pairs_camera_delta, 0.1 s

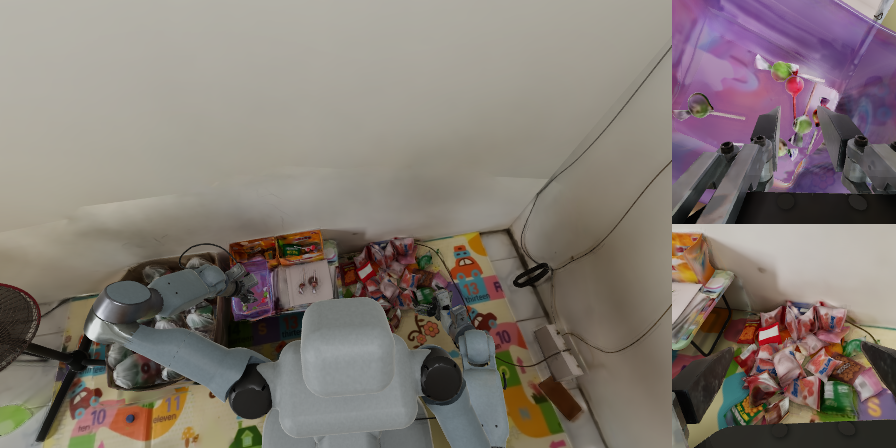R 313 241 1290, -31 -39 87, 92 -35 18, 101. L -317 284 1392, 28 36 89, 59 66 -45, 30. Camera 1635, -1 -48 -88

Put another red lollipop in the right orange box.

L: position x=+1 y=+2 z=+5 rotation rx=+0.2 ry=+0.0 rz=+0.1 grip=+1
